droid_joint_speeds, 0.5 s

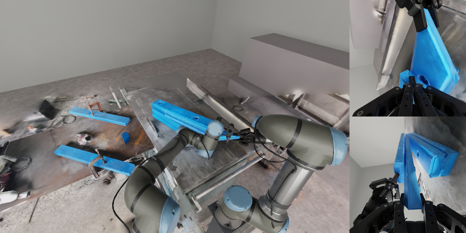R joints -147 -107 -110 -123 158 -64, 303 -629 203, 60 78 -14, -20 -3 -98, 35. L joints -152 -149 -38 -35 100 82, 403 -562 234, 48 -57 -67, -44 51 -74, 0. Camera -154 29 993, 67 -33 -66, -44 -90 0

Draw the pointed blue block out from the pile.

[-0.03, 0.00, 0.01, -0.02, -0.03, 0.00, 0.96, 0.00, 0.00, 0.00, 0.00, 0.00, 0.00, 1.00]
